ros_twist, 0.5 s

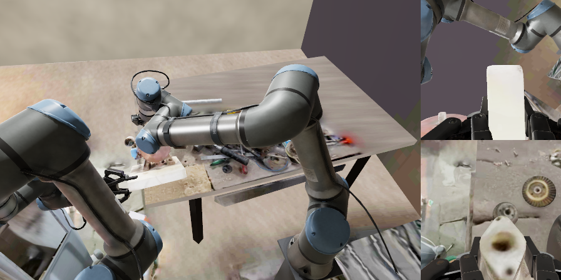R 623 132 174, 45 9 -89, 5 -100 -8, 45. L 322 208 186, -12 -98 13, -62 -3 -78, 33. Camera -256 90 953, 67 -17 -72, -25 -97 0

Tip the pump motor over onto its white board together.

right_twist: {linear: {x: -0.024, y: -0.001, z: 0.013}, angular: {x: 0.01, y: -0.14, z: 0.01}}
right_gripper: {position: 0.005}
left_twist: {linear: {x: -0.024, y: -0.001, z: -0.029}, angular: {x: 0.01, y: -0.14, z: 0.00}}
left_gripper: {position: 0.000}
